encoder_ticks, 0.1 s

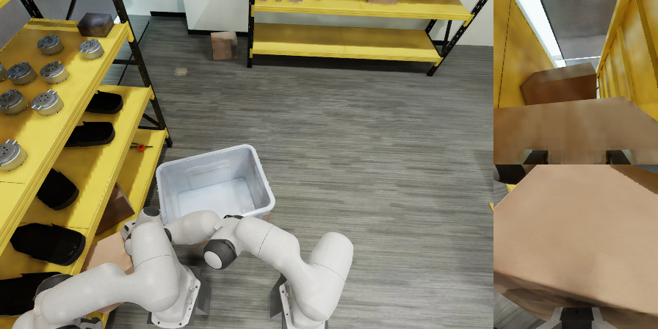R joints 62 94 27 -45 19 149 -52, 145 522 275, -42 45 -79, 66 75 7, 0. L joints 116 93 -1 -75 -78 90 127, -3 747 201, 97 24 -4, 5 -6 100, 39. Camera -164 -13 1559, 55 1 -84, 5 -100 2
2757,3120,2359,1536,2260,3743,1454,0,3362,3103,2037,1193,1164,3077,3491,39

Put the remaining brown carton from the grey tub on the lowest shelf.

2786,3162,2360,1619,2259,3733,1474,0,3347,3125,2047,1223,1183,3079,3490,44
